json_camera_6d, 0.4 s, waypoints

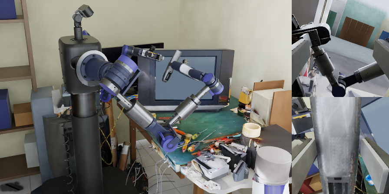R 156 -174 1737, -47 -28 84, 76 34 55, 46. L 62 -228 1733, 40 20 -90, -88 -20 -43, 64. Camera 876, 0 -94 -34
{"right": {"position": [0.156, -0.174, 1.737], "rotation": [0.439, -0.897, -0.052, 0.764, 0.342, 0.547], "gripper": 0.046}, "left": {"position": [0.062, -0.228, 1.733], "rotation": [0.263, -0.959, -0.103, -0.880, -0.195, -0.434], "gripper": 0.064}}

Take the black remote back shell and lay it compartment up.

{"right": {"position": [0.155, -0.174, 1.737], "rotation": [0.438, -0.897, -0.052, 0.764, 0.341, 0.547], "gripper": 0.041}, "left": {"position": [0.043, -0.256, 1.717], "rotation": [0.195, -0.974, -0.114, -0.908, -0.135, -0.396], "gripper": 0.064}}
